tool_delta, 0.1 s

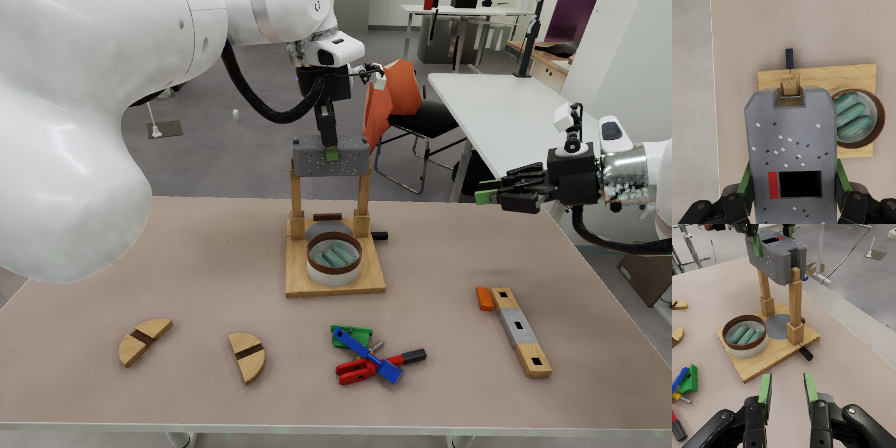R 271 341 548, -80 44 42, 47 0 88, 29. L -2 326 669, 17 99 1, 9 -1 -100, 69. Camera 563, 2 61 79, 100 -3 0

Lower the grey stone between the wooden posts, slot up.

R500500500500500500499 L499500506500500500460
